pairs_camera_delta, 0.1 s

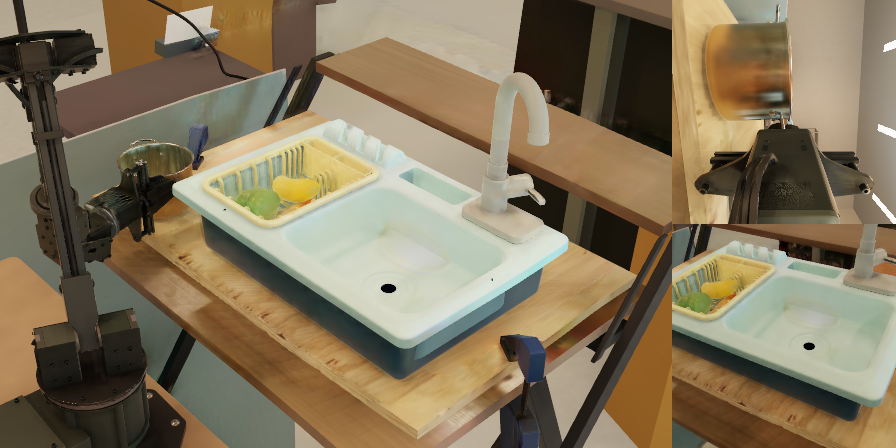R -211 -44 1181, 58 -45 68, 1 -83 -56, 4. Camera 665, 1 -84 -54

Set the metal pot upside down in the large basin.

position x=+0 y=+1 z=+0 rotation rx=-0.8 ry=-0.2 rz=-0.2 grip=-4
